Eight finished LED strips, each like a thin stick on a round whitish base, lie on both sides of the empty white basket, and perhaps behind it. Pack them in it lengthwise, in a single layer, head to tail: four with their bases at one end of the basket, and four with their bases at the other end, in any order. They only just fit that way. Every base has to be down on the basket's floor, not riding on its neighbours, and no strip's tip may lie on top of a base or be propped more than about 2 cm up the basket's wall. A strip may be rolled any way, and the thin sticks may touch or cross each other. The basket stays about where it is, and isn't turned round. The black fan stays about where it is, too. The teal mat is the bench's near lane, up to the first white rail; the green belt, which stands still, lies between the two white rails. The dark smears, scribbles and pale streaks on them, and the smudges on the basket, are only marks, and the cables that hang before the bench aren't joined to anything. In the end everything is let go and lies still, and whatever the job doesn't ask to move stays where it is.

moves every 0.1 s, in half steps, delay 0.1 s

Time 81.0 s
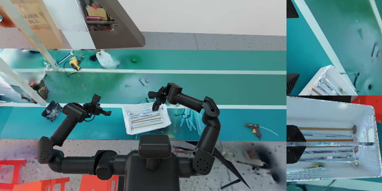C559 R526793382470592475479519596009e604713340 L427785385528586543584500446108e381719283

R529484393472498495491e528480483
R513492459490498499491e511490493
R503498494
hold
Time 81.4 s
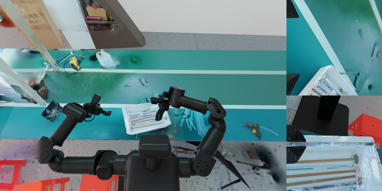C559 R531791364473587459478536591009e610710337 L427785385528586543584500446108e381719283

hold
hold
R498530500
R498560500
R501574494
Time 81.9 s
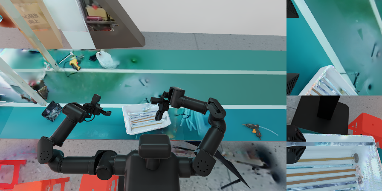C559 R530794364472587460478535591009e610711337 L427785385528586543584500446108e381719283

R499574494
R499574496
R499572494498498498491
R499572494
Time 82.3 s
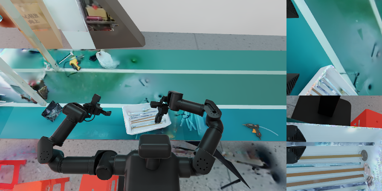C559 R530808364473587460478535591009e608718338 L427785385528586543584500446108e381719283

R499574496
R500572496
R500548496
R498526498
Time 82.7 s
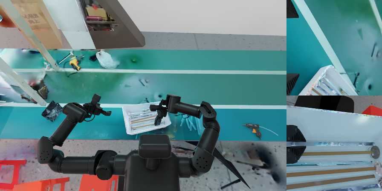C559 R530821364474587459478535591009e606724338 L427785385528586543584500446108e381719283

R498510500500500500514
R498506500500500500509
R498504500500500500507
hold
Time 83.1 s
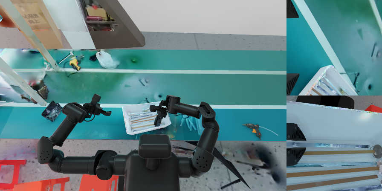C559 R530823363474587459478536591016e605725339 L427785385528586543584500446108e381719283

hold
hold
hold
R500454500
R500406500
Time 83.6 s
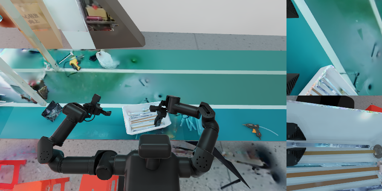C559 R530822363474587459478536591016e605724338 L427785385528586543584500446108e381719283

R497376508
R499376508
R501378506502500500511
R501378506502500500511
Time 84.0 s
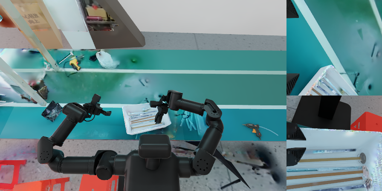C559 R530800363474587458478537590018e608714338 L427785385528586543584500446108e381719283

R499378506502500502540
R499378506504500502540
R500424504504500500540
R500470504502500500540
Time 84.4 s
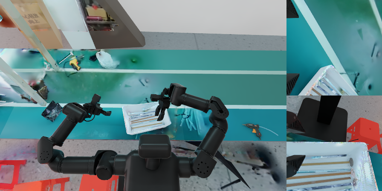C559 R530778363473587459477536591056e610704336 L427785385528586543584500446108e381719283

R502498498498500500540
R502500498500500500534
R500500498500500500521
R500500498500500500510
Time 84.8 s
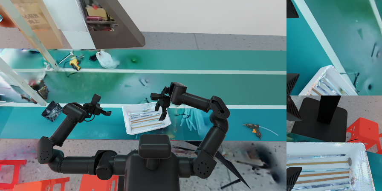C559 R530776363473587459477535591101e610702336 L427785385528586543584500446108e381719283

hold
hold
hold
hold
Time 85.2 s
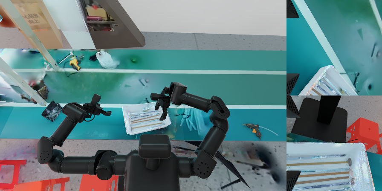C559 R530776363473587459477535591107e610702336 L427785385528586543584500446108e381719283

hold
hold
hold
hold
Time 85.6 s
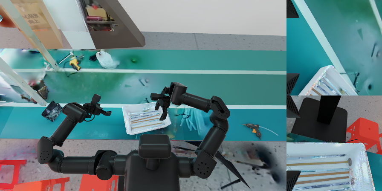C559 R530776363473587459477535591107e610702336 L427785385528586543584500446108e381719283

hold
hold
hold
hold
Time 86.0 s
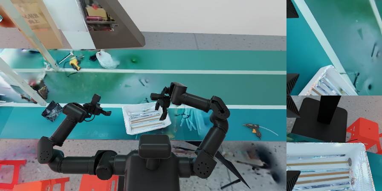C559 R530776363473587459477535591107e610702336 L427785385528586543584500446108e381719283

hold
hold
hold
hold
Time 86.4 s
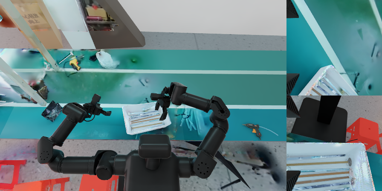C559 R530776363473587459477535591107e610702336 L427785385528586543584500446108e381719283

done
